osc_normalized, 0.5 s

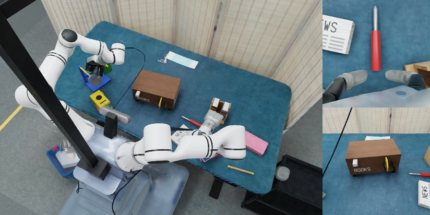R 390 -310 52, 4 33 -94, 99 -12 0, 28, tips -2 94 122, -15 119 150, -15 87 76, -34 79 72, -51 80 66. L 353 310 141, -37 -15 -92, 48 81 -33, 8, tips 0 96 115, 21 110 145, 21 87 84, 37 78 73, 54 80 67. Camera -237 -341 1155, 48 22 -85, 42 -91 1

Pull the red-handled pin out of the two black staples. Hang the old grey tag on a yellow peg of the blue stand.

[0.000, 0.000, 0.000, 0.000, 0.000, 0.000, 0.32, 0.000, 0.000, 0.000, 0.000, 0.000, 0.000, 0.000, 0.000, 0.000, 0.000, 0.000, 0.000, 0.000, 0.000, 0.000, 0.026, 0.068, -0.008, 0.000, 0.000, 0.000, 1.00, 0.000, 0.000, 0.000, 0.000, 0.000, 0.000, 0.000, 0.000, 0.000, 0.000, 0.000, 0.000, 0.000, 0.000, 0.000]
